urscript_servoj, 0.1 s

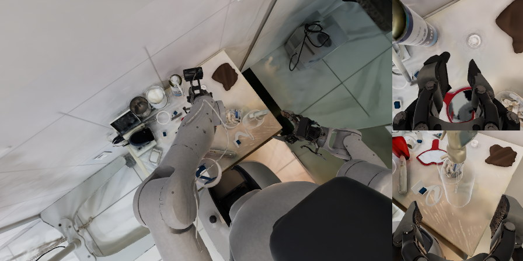R joints -149 -72 122 -135 -67 -41 -3, 234 -258 133, 78 54 -31, 57 -82 0, 101. L joints -29 -100 48 -77 -67 28 -9, 521 -78 119, 51 -20 -84, -39 -92 -2, 23. Camera 313 74 995, 9 -6 -99, -57 -82 0
servoj([-2.6090, -1.2608, 2.1297, -2.3491, -1.1762, -0.7184, -0.0471]) # right
rq_move(42) # right
servoj([-0.5053, -1.7421, 0.8429, -1.3355, -1.1716, 0.4898, -0.1560]) # left
rq_move(206) # left

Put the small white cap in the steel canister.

rq_move(44) # right
servoj([-0.4366, -1.7566, 0.8489, -1.2454, -1.1002, 0.4306, -0.2212]) # left
rq_move(208) # left
